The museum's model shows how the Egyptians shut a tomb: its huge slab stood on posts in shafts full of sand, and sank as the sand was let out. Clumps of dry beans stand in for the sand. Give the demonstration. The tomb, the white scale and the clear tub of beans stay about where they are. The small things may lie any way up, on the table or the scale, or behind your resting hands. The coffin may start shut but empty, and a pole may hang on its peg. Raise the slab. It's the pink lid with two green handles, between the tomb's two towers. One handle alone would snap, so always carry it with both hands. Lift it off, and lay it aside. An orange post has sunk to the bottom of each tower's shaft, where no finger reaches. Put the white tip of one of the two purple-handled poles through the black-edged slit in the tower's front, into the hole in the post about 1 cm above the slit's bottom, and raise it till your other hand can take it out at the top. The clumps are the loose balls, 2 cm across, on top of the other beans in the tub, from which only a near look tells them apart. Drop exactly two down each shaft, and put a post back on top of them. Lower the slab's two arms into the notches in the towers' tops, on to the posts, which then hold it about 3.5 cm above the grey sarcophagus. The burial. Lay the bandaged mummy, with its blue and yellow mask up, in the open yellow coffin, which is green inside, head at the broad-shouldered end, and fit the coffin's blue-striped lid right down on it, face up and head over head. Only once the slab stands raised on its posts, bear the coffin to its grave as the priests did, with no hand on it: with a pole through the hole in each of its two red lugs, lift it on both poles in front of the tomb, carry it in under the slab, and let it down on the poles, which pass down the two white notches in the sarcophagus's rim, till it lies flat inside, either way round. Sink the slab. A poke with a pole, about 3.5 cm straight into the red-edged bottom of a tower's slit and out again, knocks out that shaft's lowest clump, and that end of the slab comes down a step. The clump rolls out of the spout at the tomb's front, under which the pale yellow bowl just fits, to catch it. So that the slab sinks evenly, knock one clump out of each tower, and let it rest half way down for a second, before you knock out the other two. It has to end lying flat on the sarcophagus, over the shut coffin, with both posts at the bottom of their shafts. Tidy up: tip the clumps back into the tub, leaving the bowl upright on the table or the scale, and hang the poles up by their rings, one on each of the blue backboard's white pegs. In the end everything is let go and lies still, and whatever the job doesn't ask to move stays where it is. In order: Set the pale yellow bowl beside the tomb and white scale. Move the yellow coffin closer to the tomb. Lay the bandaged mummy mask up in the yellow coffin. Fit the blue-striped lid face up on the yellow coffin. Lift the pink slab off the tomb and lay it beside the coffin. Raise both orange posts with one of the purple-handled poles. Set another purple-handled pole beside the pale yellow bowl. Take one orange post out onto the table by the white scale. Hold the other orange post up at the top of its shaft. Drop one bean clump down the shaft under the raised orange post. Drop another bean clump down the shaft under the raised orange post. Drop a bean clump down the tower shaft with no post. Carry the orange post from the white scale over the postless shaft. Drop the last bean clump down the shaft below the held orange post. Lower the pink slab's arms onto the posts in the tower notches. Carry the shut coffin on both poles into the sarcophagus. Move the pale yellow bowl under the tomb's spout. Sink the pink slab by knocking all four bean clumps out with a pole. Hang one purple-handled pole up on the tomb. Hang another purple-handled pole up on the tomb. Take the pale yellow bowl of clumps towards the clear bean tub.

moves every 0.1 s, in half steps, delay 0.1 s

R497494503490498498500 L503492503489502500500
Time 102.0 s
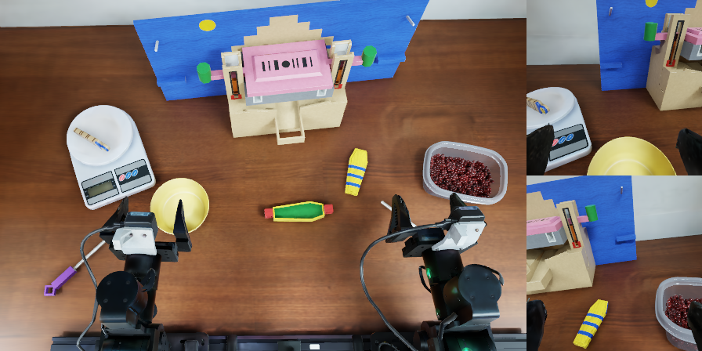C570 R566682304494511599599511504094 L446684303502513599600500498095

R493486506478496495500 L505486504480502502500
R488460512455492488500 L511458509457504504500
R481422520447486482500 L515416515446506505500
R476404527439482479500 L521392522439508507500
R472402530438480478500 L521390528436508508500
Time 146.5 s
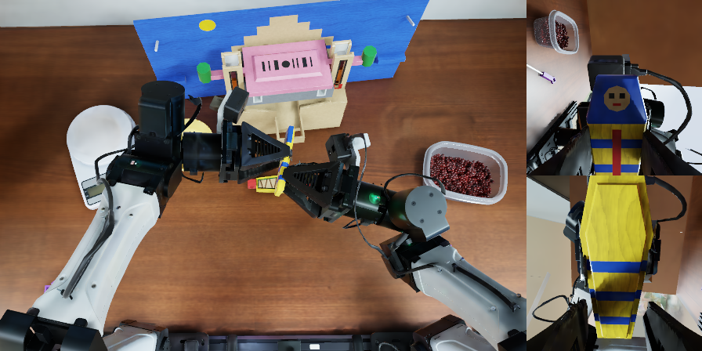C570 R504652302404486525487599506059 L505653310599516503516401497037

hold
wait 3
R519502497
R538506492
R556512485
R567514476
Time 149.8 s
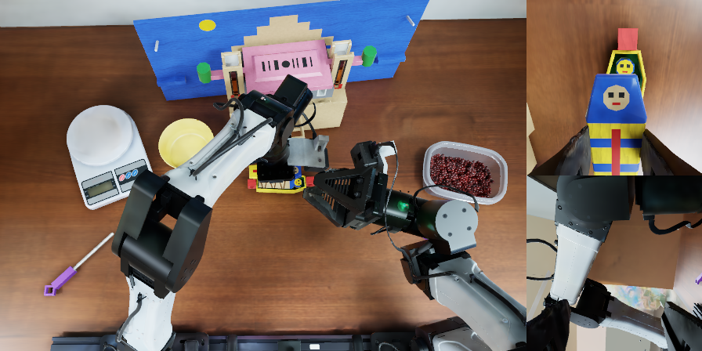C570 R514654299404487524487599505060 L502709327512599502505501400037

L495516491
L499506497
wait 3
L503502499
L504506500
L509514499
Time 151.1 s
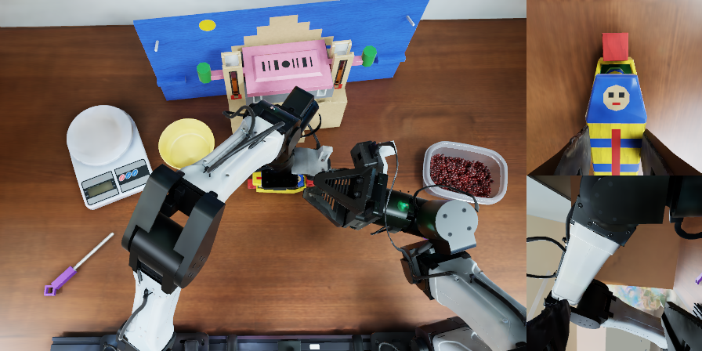C570 R514654299404487524487599505060 L504716326510599500502500400037

L504506502
hold
hold
hold
hold
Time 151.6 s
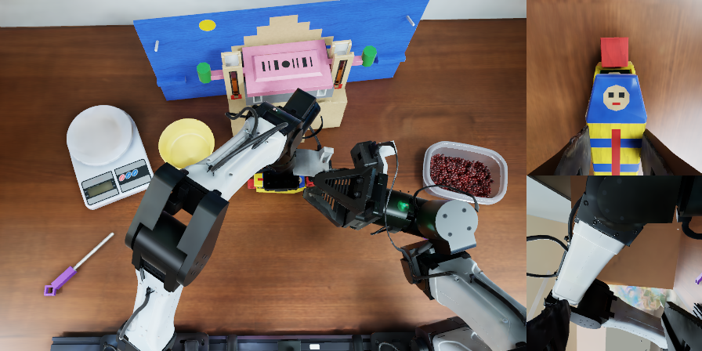C570 R514654299404487524487599505060 L504717326510599500503500400037

hold
L504498502
L508498501501502498490
L513498501
L512496503
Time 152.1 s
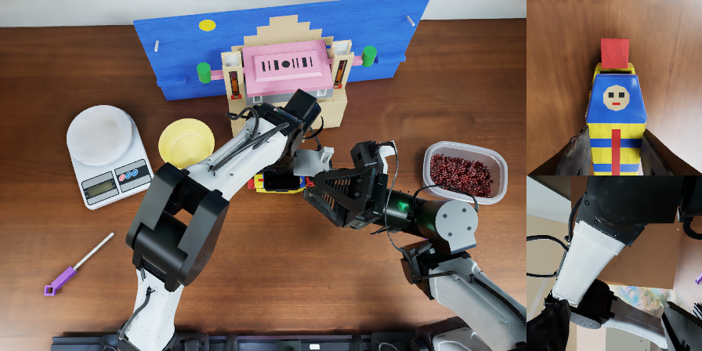C570 R514654299404487524487599505060 L505717325510600500504500400037

L511496505
L508494506
L508494506
L508494506
L508494506
L508494506
L507494505
L505494504
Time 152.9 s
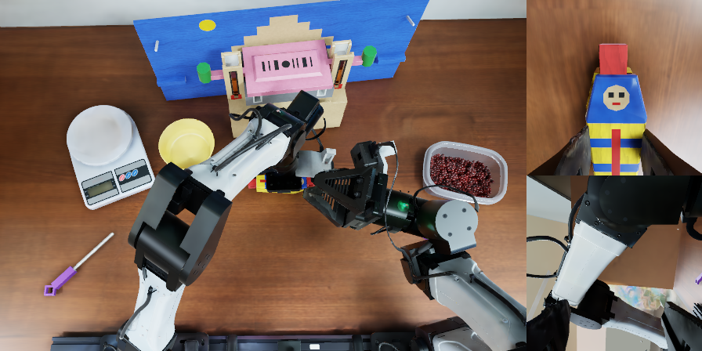C570 R514654299404487524487599505060 L506717325510600500503499400037

L502494505
L502494505
L501496503
hold
hold
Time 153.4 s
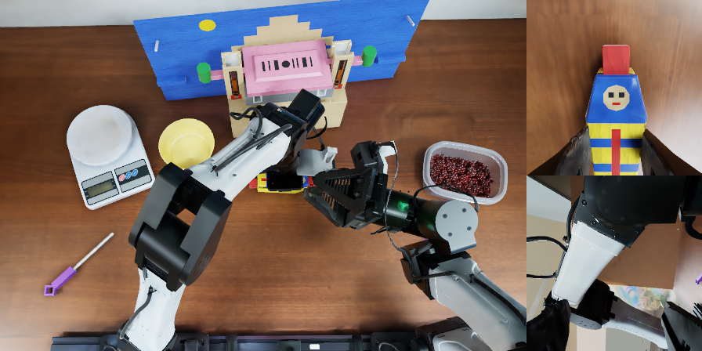C570 R514654299404487524487599505060 L506717326510599501503500400037

hold
L500498500500500500518
L500498500500500500518
L500498500500500500516
hold
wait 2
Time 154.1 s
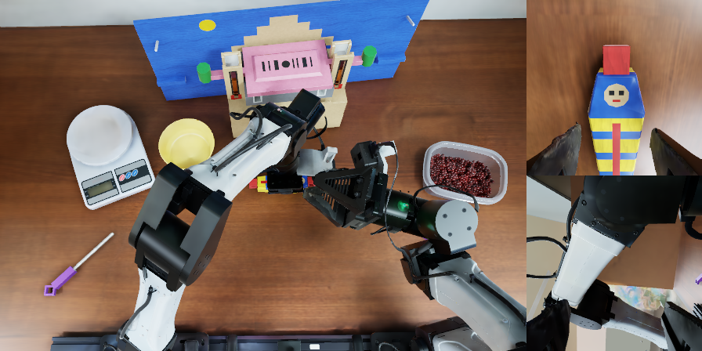C570 R514654299404487524487599505060 L506717326510599501503500400054

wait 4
R520506530514498482492 L503486503
R538510559527496466492 L507474509
R557498587557490446500 L510446513
R564490596582478433500 L512430514
R569480598611468427500 L492414520504490491500
R580480616622462417500 L471406529508478482500
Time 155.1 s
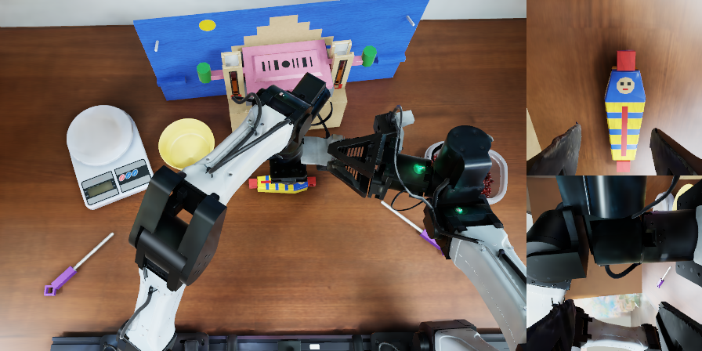C570 R524660315404513526514599499053 L508706329511599502503501400054

R597486642629460404500 L429398535512462470500
R613488664636456392500 L401374556521448459500
R627496683642454379500 L382372559524440454500
R637508696644452369500 L381392552519440454500
R644518701640450363500 L384416545513442453500
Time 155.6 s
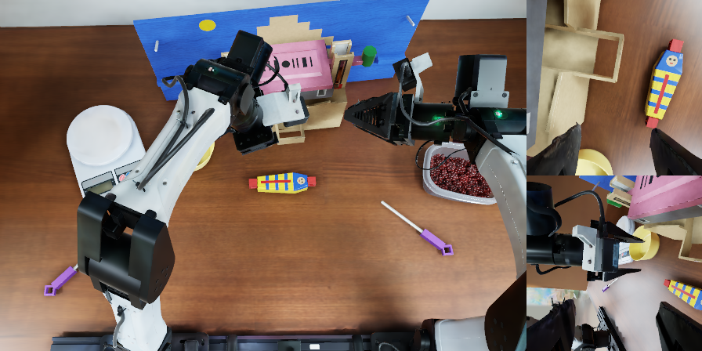C570 R537659336414542527550577539053 L489682342531592525536513408054

R643528697630452361500 L386424544512444451500
R609540665602460385500 L384424545513444449500
R567548619570472416500 L384420545515444448500
R523544568537482453500 L414446540512454455500
R499532545521488476500 L442476534507464462500
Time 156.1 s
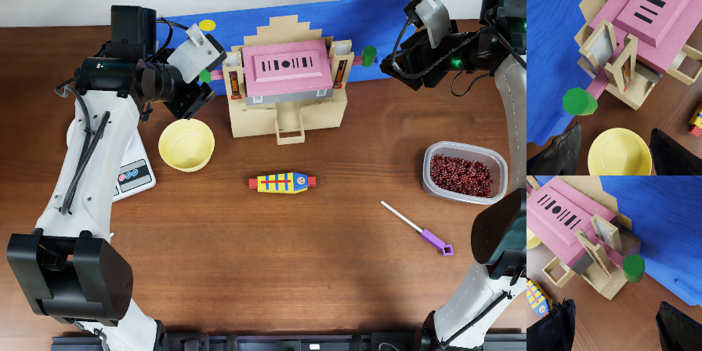C570 R555664364442568545566507575053 L465668355540577550569511429054

R485516526511490489500 L483508519498480473500
R480510516506492496500 L503526508492490482500
R482510512503492499500 L506530500491494490500
R484508513502494501500 L504534495490496494500
R482508512503494503500 L500536494491498496500
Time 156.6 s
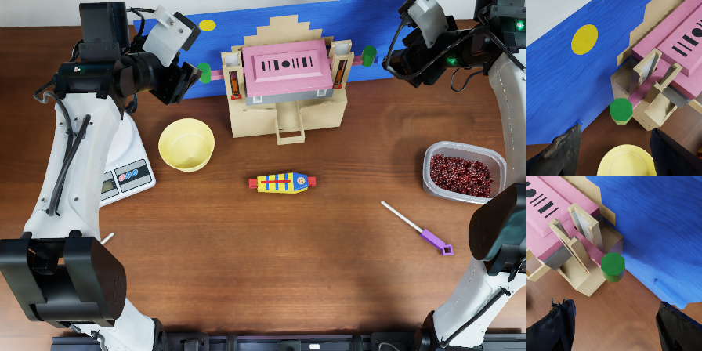C570 R557666367448571548565497576053 L461665360543568559578505438054

R482506512503494503500 L499534493491498496500
R484504508501494503500 L500532494491498496500
R488500504501494503500 L500532494491500496500
R492494503 L500526494493500497500
R496490500 L502514496
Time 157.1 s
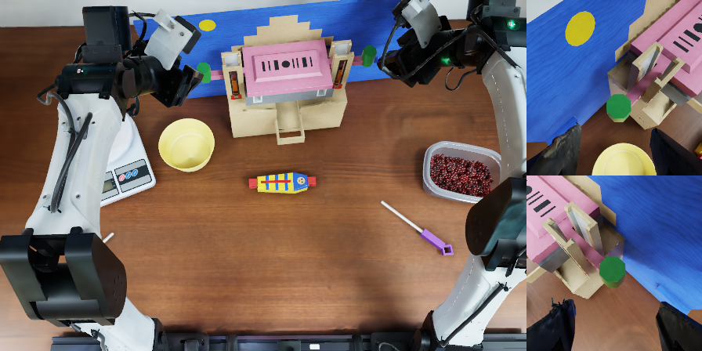C570 R555668368447570547563497577053 L462668359544570557578501438054

R496492500 L499504497
R498496499
hold
hold
hold
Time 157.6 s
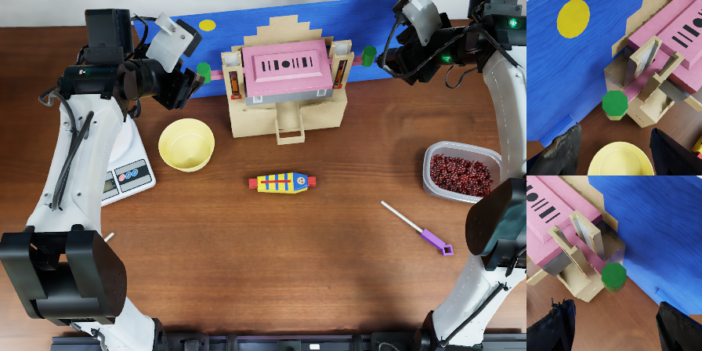C570 R554667369445569547562496578053 L462669359544570556578500438054

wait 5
R494508504 L502506505
R488514508 L508512512
R475530518 L518526520
R465546527 L527542529
R466554525494504500500 L528548527
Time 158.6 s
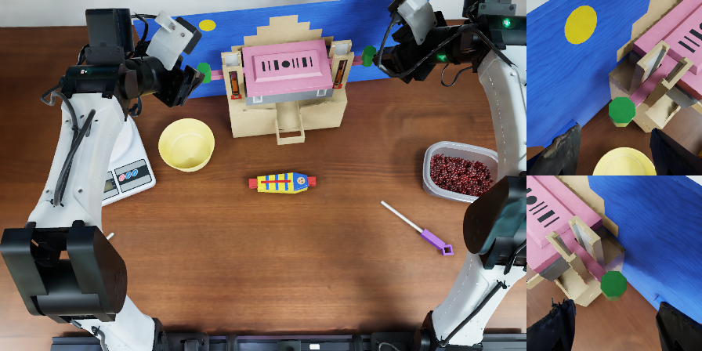C570 R551668372444567548560493579052 L462671363544568558579501438054

R473558517489506500500 L532544522497500503500
R487550510489508500500 L524532515
R495540507492508499500 L518522510
R501532503492508499500 L511516505
R503530499492506499500 L507512503
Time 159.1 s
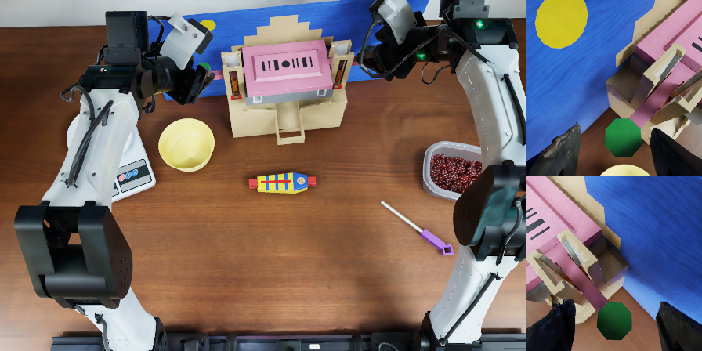C570 R547672375443567547560495580052 L466676366545568558578501438054

R503530497492506499500 L508512501
R503526497492506499500 L508510501
R503526497492506499500 L508510501
R503526497492506499500 L508510501
R503522497494506498500 L506508502
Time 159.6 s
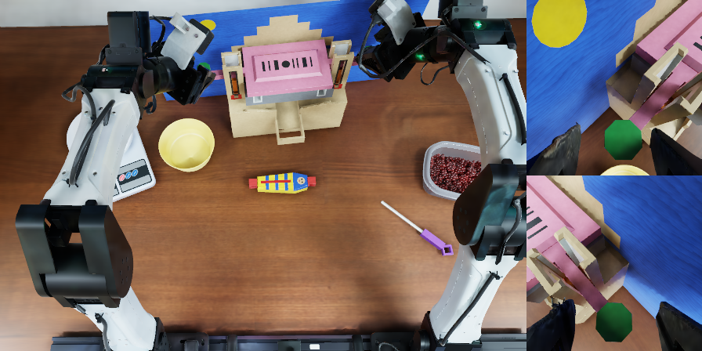C570 R547674375444568547561496579052 L466676366545569557578501438054

R501514498 L504506502
R501506498
hold
R500494500
R500494500
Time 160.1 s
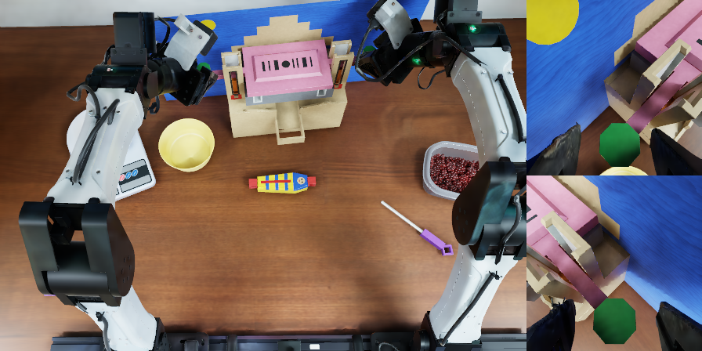C570 R547677374446570546563497578052 L467677366543570557579501438054

R500494500
R500494500
R501494498
R500494500
R500494500
R500494500
R500494500
R500494500
R500494500
R500494500
R500494500
R500494500
R500494500
R500494500502498501460 L500498500501500498460
R500494500502498501460 L500498500501500498460
R500486500502498501469 L500490500500500500467
R505478504503500497474 L498482499500500500477
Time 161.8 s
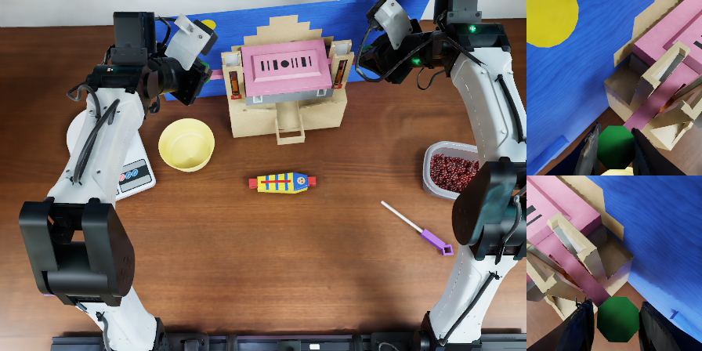C570 R546677374444570545562499578028 L467677366544569557579502438024

R505458504503500497474 L498460499500500500477
R504436506503500497474 L497440501500500500477
R503420508 L497422501
R503416508507502499490 L497416503
R503420508506502500490 L497418503
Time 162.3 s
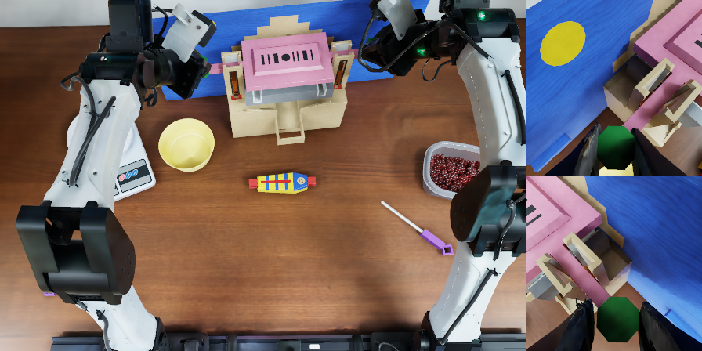C570 R546669373445571545562498578027 L467671366544570556578500438024

R503426508 L497420503
R502428501 L498420495
R502430496506500502490 L498418490506498500490
R504442476506500502490 L501430468506498500490
R505452457506500502490 L502440449506498500490
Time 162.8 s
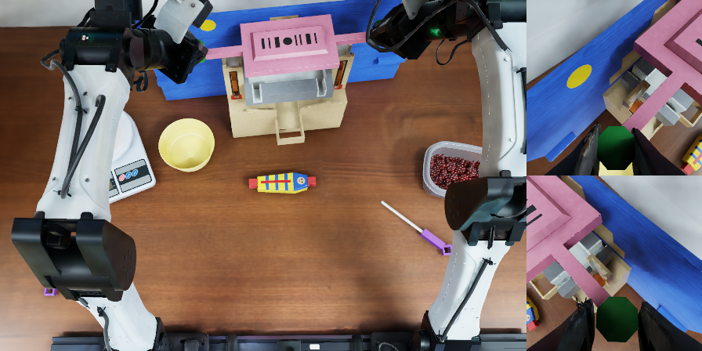C570 R547655371447572545562498578027 L467657364545570555578499437024

R507466421 L507452412
R510460394507498503490 L511448385508498501490
R515464376509498504490 L515456370511498500490
R518476375510500502490 L518470369511498500490
R515504370507498503490 L517498362507498499490
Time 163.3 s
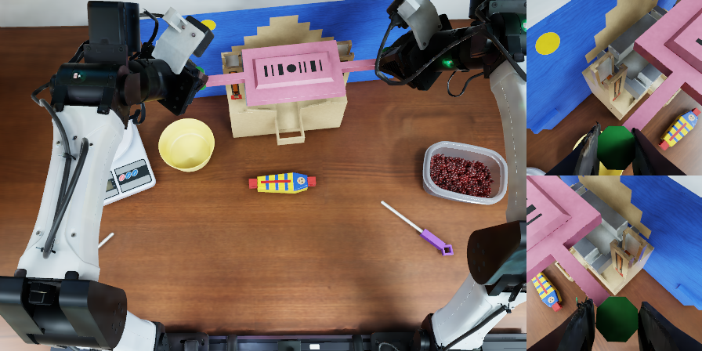C570 R549653353446572544562499578027 L469656346544571554578499437024

R514524367 L516516359
R516536364 L517526355
R516536364 L517530355
R515542370506500502490 L516536364
R512548377 L514542369
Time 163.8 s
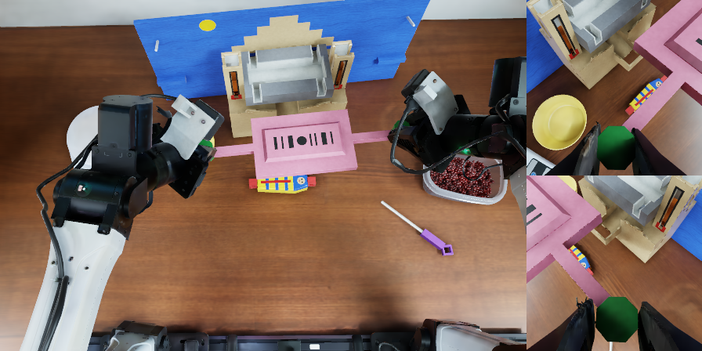C570 R553662320446571545563499578027 L473664313544571555578501437024

R511568401504502502490 L510564398503500499490
R510586420 L508582423501502498490
R508612445501506503490 L507610457499506497490
R506630459501508503490 L505628478499508497490
R504640469501510503490 L502638490499510497490
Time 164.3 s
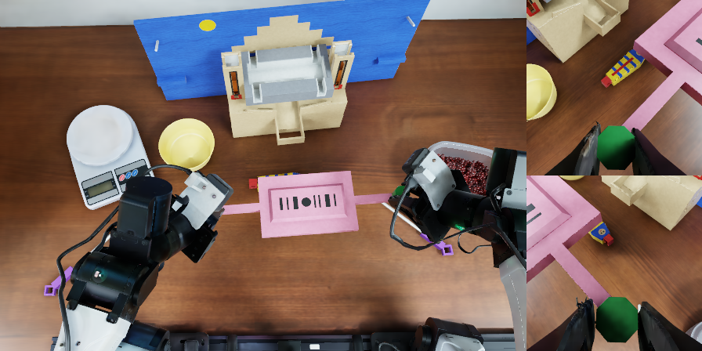C570 R555683303448570548566497575027 L475684299545570556575503434024

R502644470499512502490 L502644494497512497490
R500624478497510501490 L502622496495510496490
R501606483493508501490 L502602496493508495490
R502580496495506502490 L500576500495504496490
R498566506 L498564499495502496490
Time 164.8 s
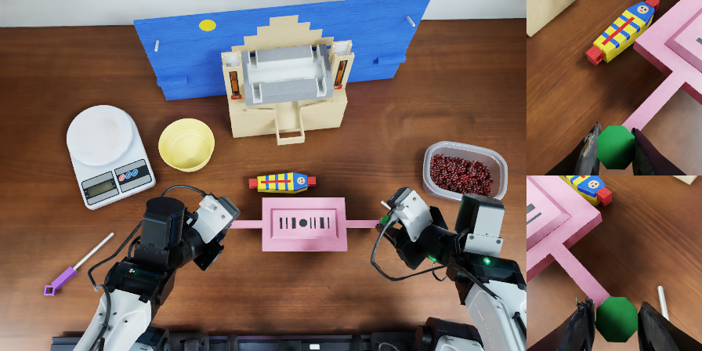C570 R555706299451569552570496571027 L475708300548569553571504430024

R498550506 L497548497495500496490
R499540502 L499538493493500495490
R500530500 L499528493493500495490
R500524500 L499522493495500496490
R500522500 L499520493496500494490
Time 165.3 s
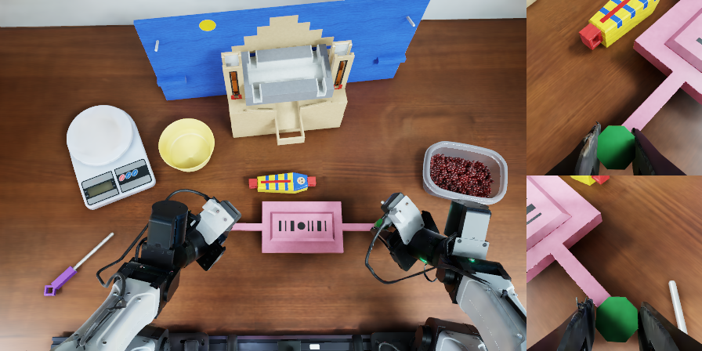C570 R555716300451570552570497571027 L475717301548570552571504430024

R500520500 L499520491496500494490
R500516500 L499516491495500496490
R500514500 L499510491495500496490
R499508502 L499506493
R501506503 L499502493
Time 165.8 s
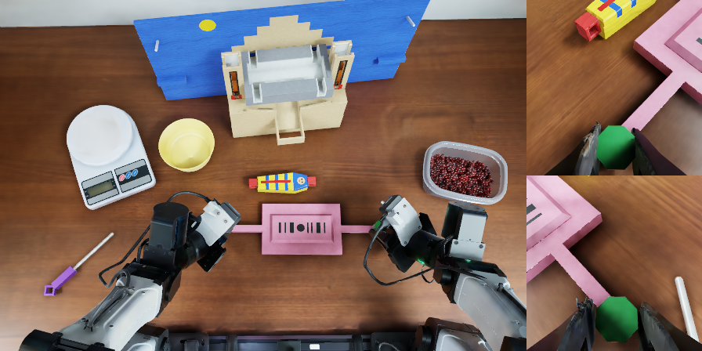C570 R555718300450569552570497571027 L475719301548570552571504430024

R500506500 L499504491
R500506500 L499504491
R500506500 L499504491
R500506500 L499504491
R501506498 L501502492
R503506497 L503502493
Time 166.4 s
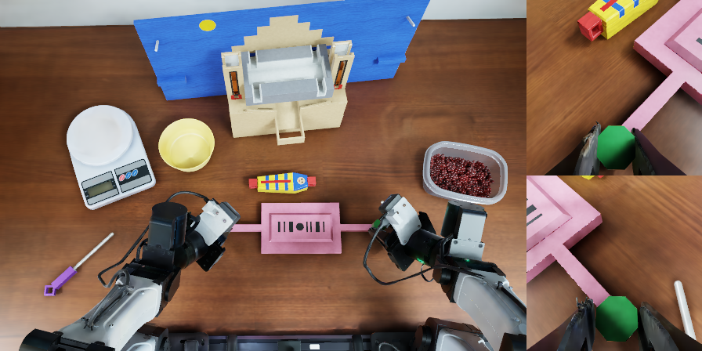C570 R554718300450569552570496572027 L475720301549570553571503430024

R503506497 L503502493
R503506497 L503502493
R503506497 L503502493
R503504497 L503502493
R503504497 L505502493
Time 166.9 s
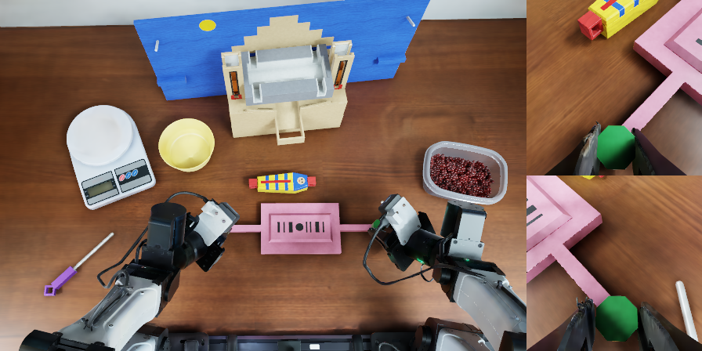C570 R554718300449569552570497572027 L475720301549570553571503430024

R503504497 L504502495
R501504498 L504502495
R501504498 L504502495
R503502499 L504502495
R503502499 L504502495
L504502495
L504502495
L504502495
L504502495
R501502498498500499523 L504502495499500497525
R503502499498500499523 L504502495499500497525
R501500498500500500518 L503500499500500500520
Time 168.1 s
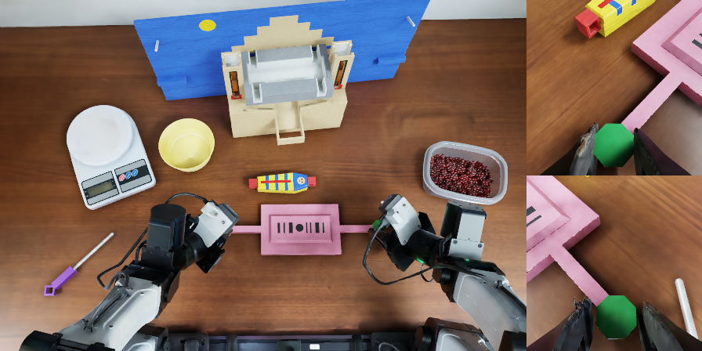C570 R556719300453571552572497569047 L476721298552570549571497430047

R492494499504492502500 L494490519508498506500
R489492500506492502500 L493490521510498508500
R489492500506492502500 L493490521508498508500
R498478495506492502500 L483476515508498508500
R509466489506492502500 L475460507508498506500
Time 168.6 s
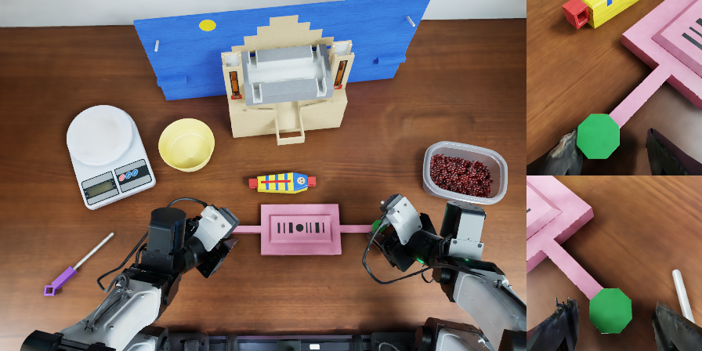C570 R555720298452572550572500569048 L475721297551571548571496430048

R528440486510494502500 L462438497509496504510
R541418489515494500500 L452424491508492501510
R581418499525488497508 L440434508494468493505
R613432504530480495508 L432448528482446486500
R637448505535472493505 L423464535469426481500
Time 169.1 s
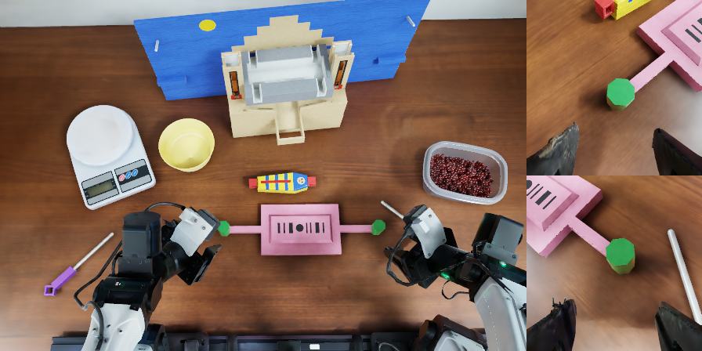C570 R565712290451574546576510564053 L466712294544574551579494439058

R645458500540464488500 L416478530460412477500
R617480510543464481500 L409482525460404477500
R586504517540468478500 L403484520459398479500
R539516516527476483500 L400486512459394479500
R517518516518486488500 L397484509461392479500
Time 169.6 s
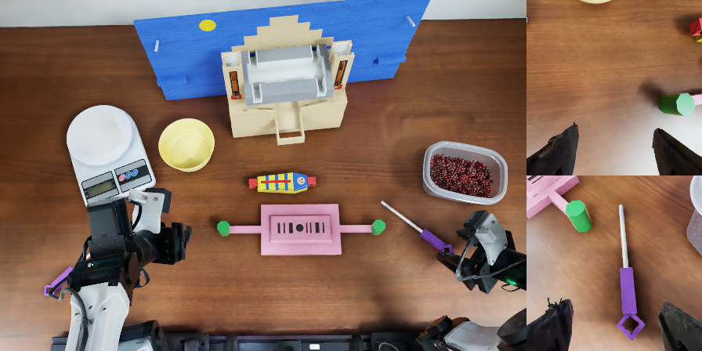C570 R586710288444567548567504574056 L449709296526584547595469503058

R512508518513492490500 L397484502465392481500
R504502510508496497500 L397486498466390482500
R501500507504498500500 L396486489466390483500
R501500507 L397488483466388483500
R501500507 L397486476469388487500
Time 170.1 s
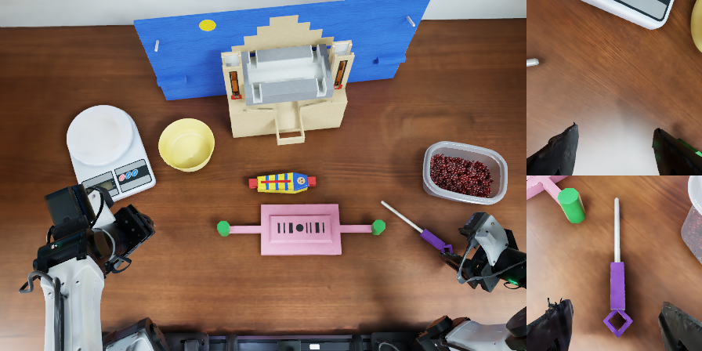C570 R588712290446568549566499575056 L432707293510593535564467569058

R501500507 L398488470470386489500
R501500507 L401488463472386490500
R501498507 L400488458471384492500
R500498504 L403488451470384494500
R501498503 L404488449469384496500
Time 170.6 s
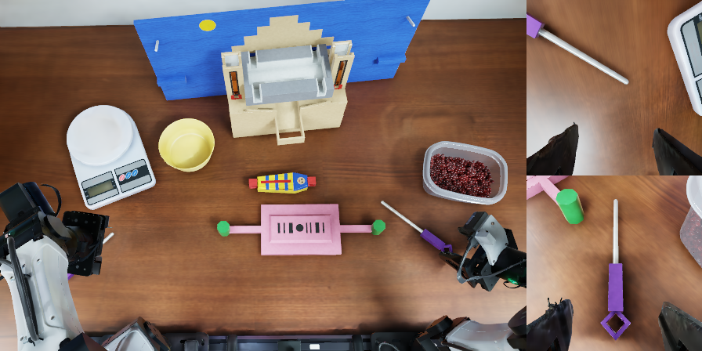C570 R588712290445567550566498575056 L418705288501598520506480598058

L407488444470384498500
L409490438470384500500
L424504444473402502500
L437518454477420503500
L460528466483450504500
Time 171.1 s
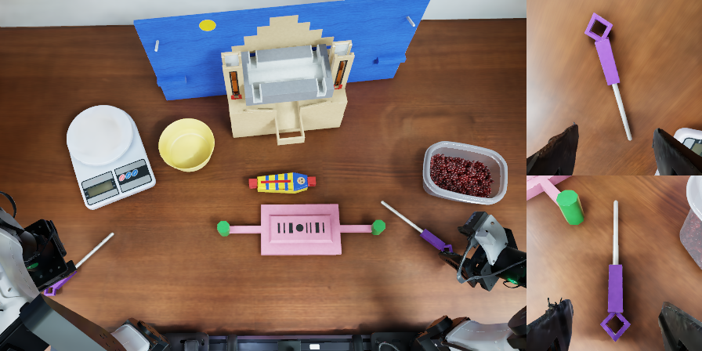C570 R588712290445567550566498575056 L404704280499600502442498582058

L472530478490470504500
L480520485493484506500
L492516482492492503500
L498514480491494501500
L498514478491494501500
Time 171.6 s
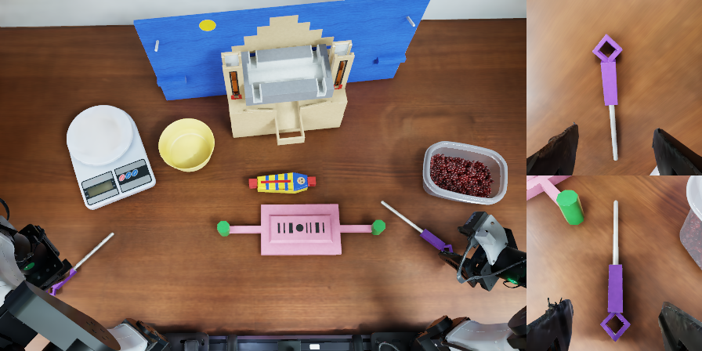C570 R588712290445567550566498575056 L400707279498600499431499572058

L498514478491496501500
L498514480491496501500
L498510484491496501500
L500508489494498500500
L500504494
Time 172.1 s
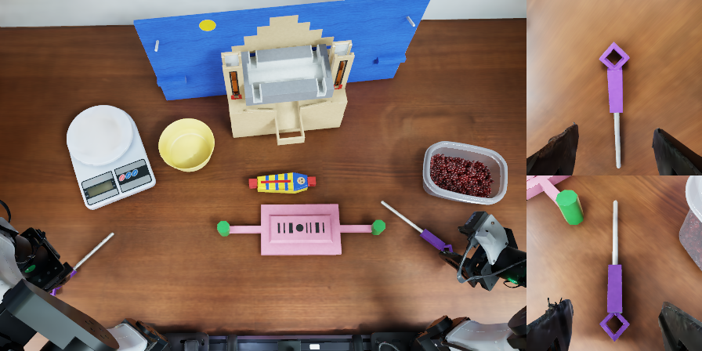C570 R588712290445567550566498575056 L400708277498600496429501571058

L502502496
hold
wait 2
R496508505 L500512500
R489514511 L498522499500498500500
R472530516 L494544498
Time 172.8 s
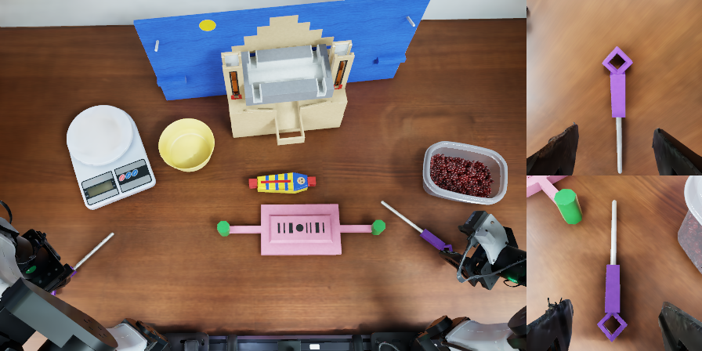C570 R589712291446568550565495576056 L400710276498600495429502570058

R454546517494504508500 L493560495500496500500
R444548509489506515500 L497558492
R445542501485510520500 L501548492
R458530496485510520500 L499530497
R465522490488510519500 L500518500
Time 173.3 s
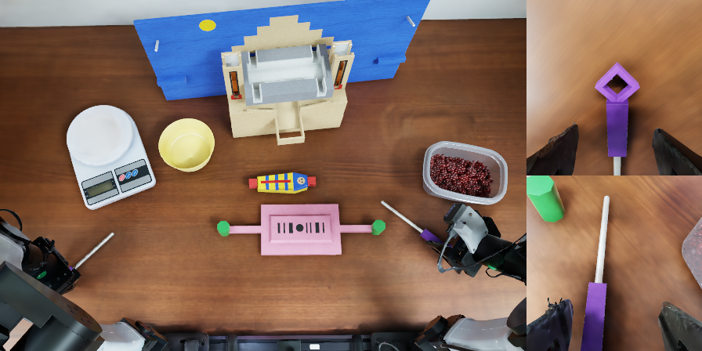C570 R584719298448568551562490578056 L399721276498600495427502569058

R473516487489508517500 L500508500
R476512484490506513500
R478510484491506511500
R480510485491504511500
R481508483491504511500
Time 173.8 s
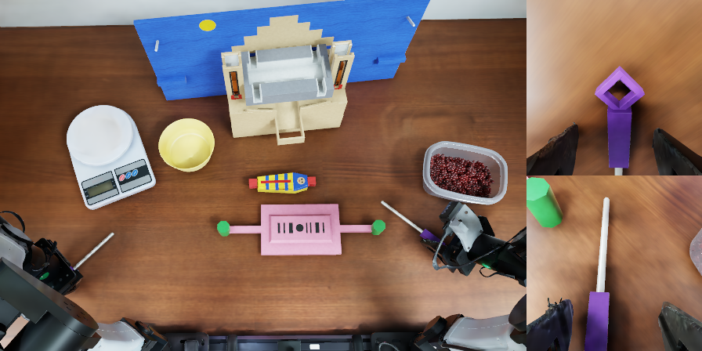C570 R583720298447568551564493577056 L399722275498600495427502568058

R481508483494504510500
R486506488494504508500
R490504492495504507500
R497502497
hold
